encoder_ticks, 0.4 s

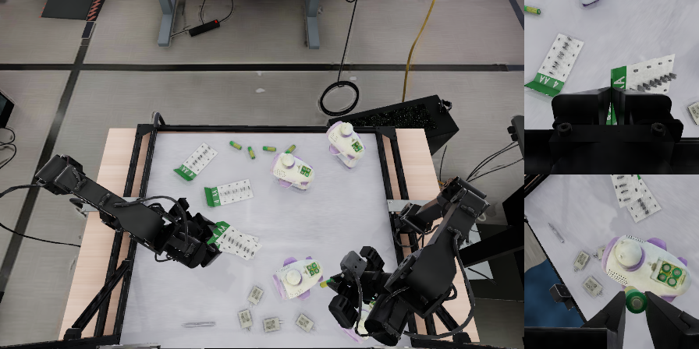R joints 49 98 102 -77 32 86, -210 -152 276, 15 57 -81, 76 -59 -27, 13. L joints -28 82 68 -57 -34 121, -59 145 199, 36 -51 -78, -80 -59 2, 1. Camera -287 16 1031, 42 0 -91, 1 -100 1
2601,3164,3213,1176,2411,3023,13,1730,2987,2822,1401,1663,3424,1

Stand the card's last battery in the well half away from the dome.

2774,3067,3057,1158,2310,2848,0,1755,2769,2468,1647,2007,3293,0
